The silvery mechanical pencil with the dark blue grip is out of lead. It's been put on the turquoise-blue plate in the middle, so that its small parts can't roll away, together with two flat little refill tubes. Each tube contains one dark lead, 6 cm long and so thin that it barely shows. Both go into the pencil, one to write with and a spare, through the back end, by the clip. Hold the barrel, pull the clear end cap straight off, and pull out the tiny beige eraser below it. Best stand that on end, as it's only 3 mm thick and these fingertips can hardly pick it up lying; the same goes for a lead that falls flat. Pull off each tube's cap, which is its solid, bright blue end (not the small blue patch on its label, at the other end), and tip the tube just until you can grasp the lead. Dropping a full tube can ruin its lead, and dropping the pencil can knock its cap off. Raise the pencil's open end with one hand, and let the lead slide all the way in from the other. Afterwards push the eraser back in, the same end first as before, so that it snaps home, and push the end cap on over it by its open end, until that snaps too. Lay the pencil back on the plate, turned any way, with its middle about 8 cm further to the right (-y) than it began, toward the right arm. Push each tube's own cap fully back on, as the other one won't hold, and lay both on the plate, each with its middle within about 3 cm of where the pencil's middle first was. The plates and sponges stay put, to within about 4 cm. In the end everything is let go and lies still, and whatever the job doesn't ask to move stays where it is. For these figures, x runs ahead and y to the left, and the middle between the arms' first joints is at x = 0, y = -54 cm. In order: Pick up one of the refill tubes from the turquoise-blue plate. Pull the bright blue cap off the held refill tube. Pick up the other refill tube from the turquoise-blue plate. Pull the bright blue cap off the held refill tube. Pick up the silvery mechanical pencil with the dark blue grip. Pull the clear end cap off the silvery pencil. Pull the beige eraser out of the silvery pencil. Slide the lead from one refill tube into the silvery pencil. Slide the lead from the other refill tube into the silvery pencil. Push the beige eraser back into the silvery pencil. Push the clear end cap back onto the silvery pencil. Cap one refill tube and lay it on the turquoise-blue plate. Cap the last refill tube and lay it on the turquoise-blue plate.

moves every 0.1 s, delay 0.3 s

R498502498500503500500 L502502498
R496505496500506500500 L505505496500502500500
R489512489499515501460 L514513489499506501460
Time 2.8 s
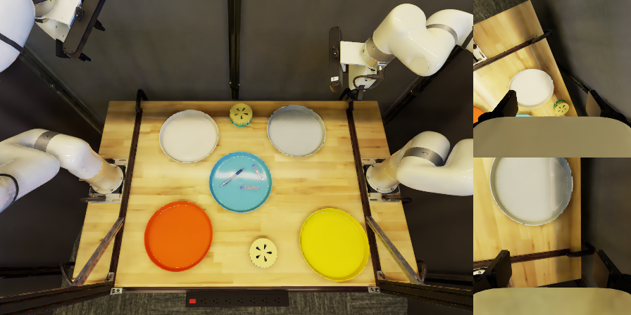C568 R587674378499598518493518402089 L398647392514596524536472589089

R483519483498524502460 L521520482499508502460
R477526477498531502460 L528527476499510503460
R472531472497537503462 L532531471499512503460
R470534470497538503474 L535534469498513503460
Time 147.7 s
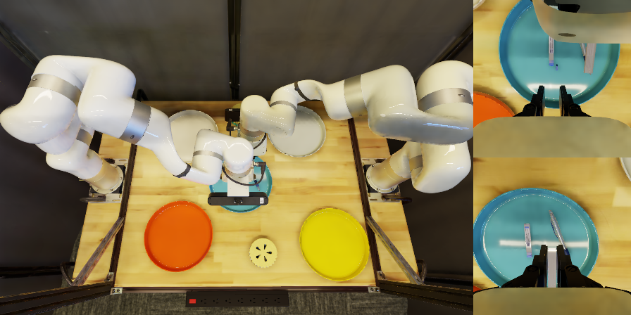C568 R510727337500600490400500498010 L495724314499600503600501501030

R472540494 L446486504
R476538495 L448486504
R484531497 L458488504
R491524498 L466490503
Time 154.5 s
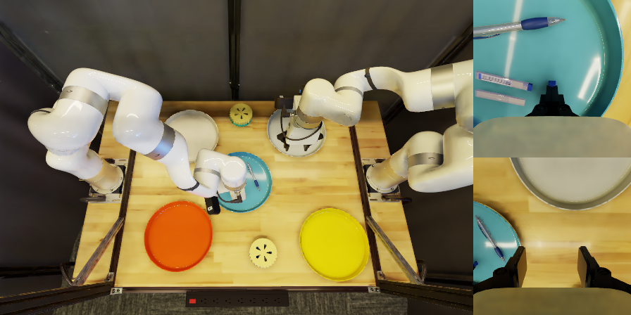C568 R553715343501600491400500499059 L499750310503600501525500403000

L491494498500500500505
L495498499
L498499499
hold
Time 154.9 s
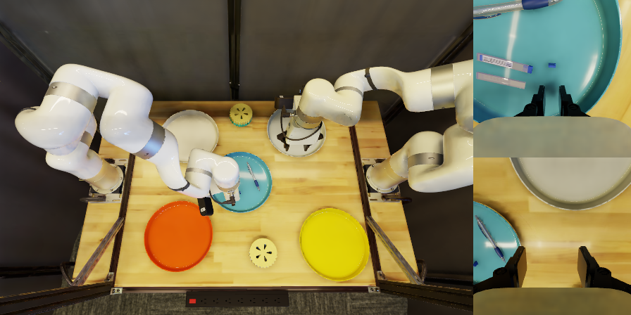C568 R553715343501600491400500499059 L494748309503600501525500403019

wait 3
L501501501
L503502501
L505504501500500500495
L507505502500500500495
L508506502500500500490
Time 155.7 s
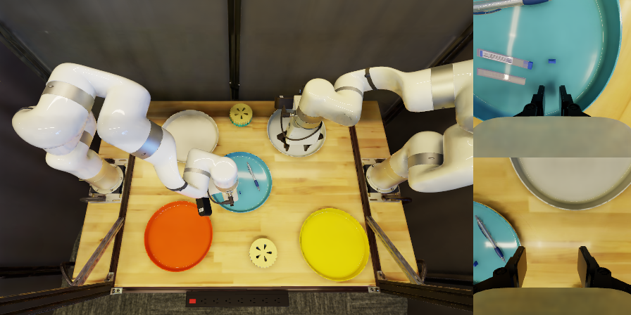C568 R553715343501600491400500499059 L494748309502600501525500403019

L508506502500500500492
L508506502500500500493
L508504503500500500495
L507502503500500500495
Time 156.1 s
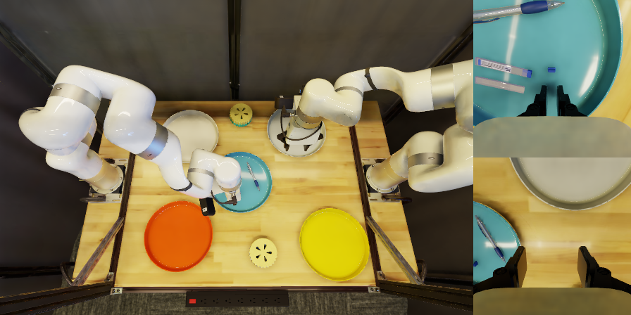C568 R553715343501600491400500499059 L497750309502600501525500403008

L507501502
L507501502
L507501502
L506501502
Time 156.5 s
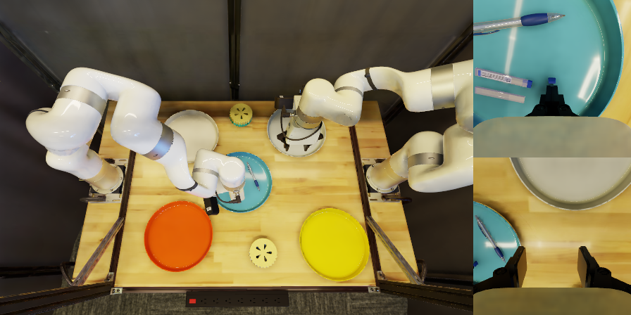C568 R553715343501600491400500499059 L500751310503600501525500403000

L505501502500500500505
L504501501
L503500501
hold
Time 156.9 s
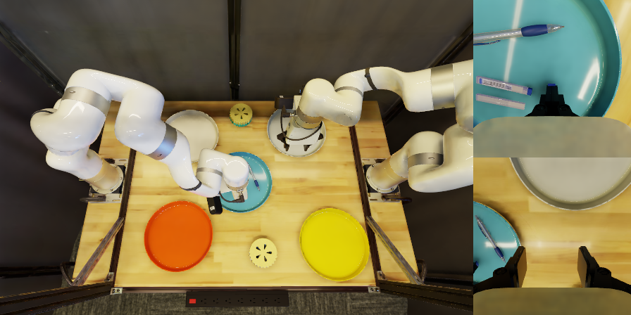C568 R553715343501600491400500499059 L502751311503600501525500403000

hold
L497499499
L494498499
L488494497500500500520
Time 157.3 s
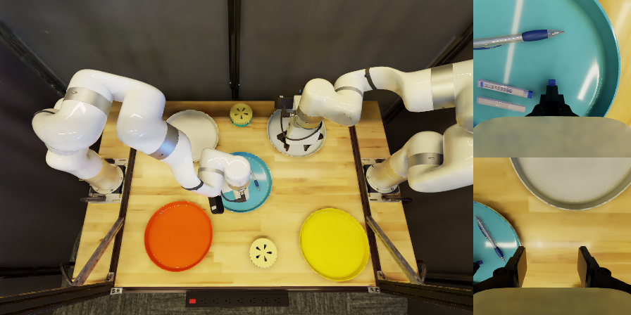C568 R553715343501600491400500499059 L503751311503600501525500403000

L484491495500500500520
L487492496500501500515
L491494498500500499505
L495497499
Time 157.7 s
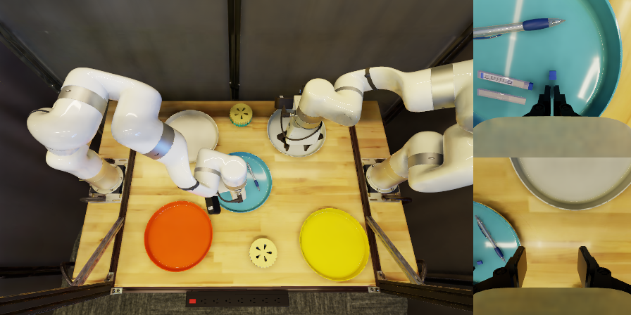C568 R553715343501600491400500499059 L498749310502600501525500403015

L498499500
hold
hold
hold
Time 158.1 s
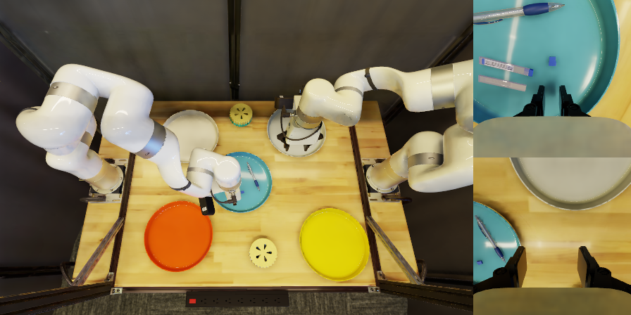C568 R553715343501600491400500499059 L496747309503600501525500403020

L503501500
L506502501
L512504502
L516505503
L513508503
L509509502
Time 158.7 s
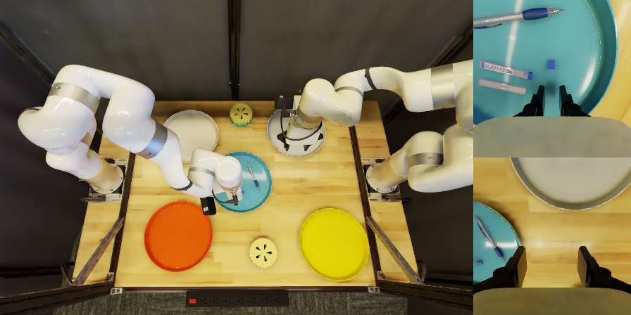C568 R553715343501600491400500499059 L499748310503600501525500403020

L504508501
L502506501
L501504500
hold
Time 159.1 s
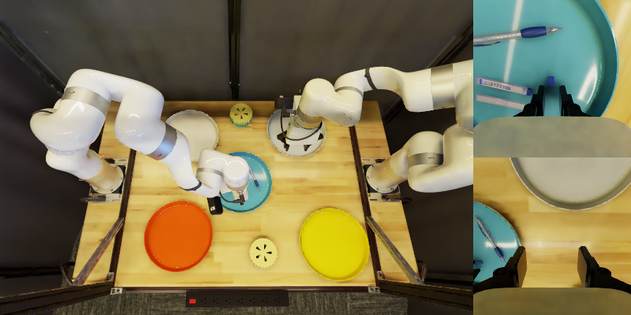C568 R553715343501600491400500499059 L503751311503600501525500403020

hold
hold
hold
hold
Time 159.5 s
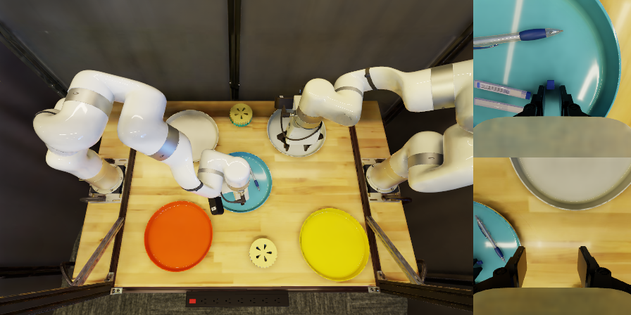C568 R553715343501600491400500499059 L503752311503600501525500403020

L500501500
hold
L500501500
L500502500
L500503500
L500503500
L500503500
L500500500
L500500500
hold
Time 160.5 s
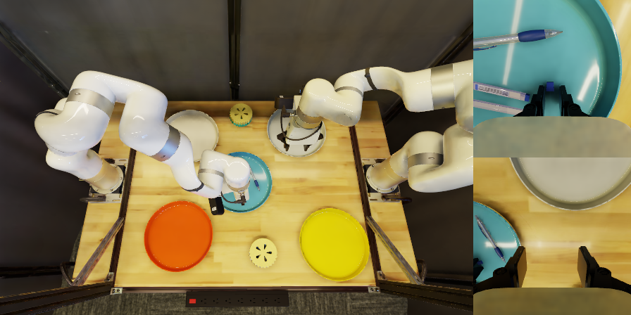C568 R553715343501600491400500499059 L504752311504600501525500403020

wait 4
L499500500
L498500500
L498500500
L498500500500500500495
L499500500500500500495
L500500500500500500490
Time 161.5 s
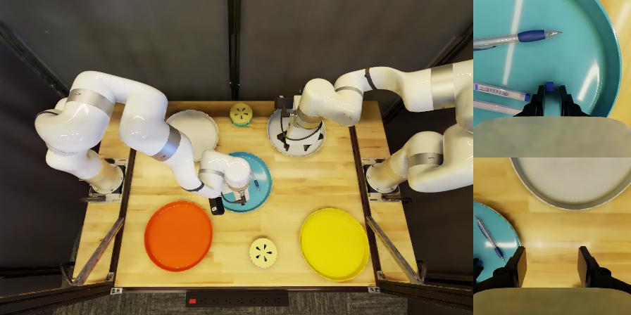C568 R553715343501600491400500499059 L503752311503600501525500403020

L500500500500500500491
L500500500500500499493
L500499500500500499495
L499500500500500500495
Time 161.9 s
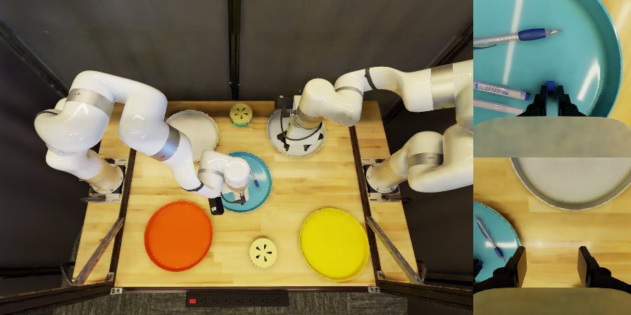C568 R553715343501600491400500499059 L503752311503600501525500403009

L500500500500500500495
L500499500500500500505
L500500500
hold
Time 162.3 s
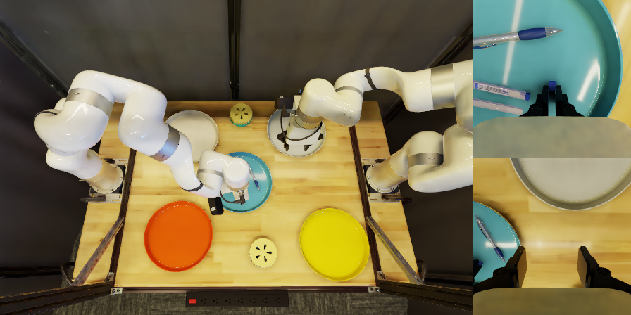C568 R553715343501600491400500499059 L503752311504600501525500403009

hold
L500497500
L500495500
L501488500
L501483500
L502483500
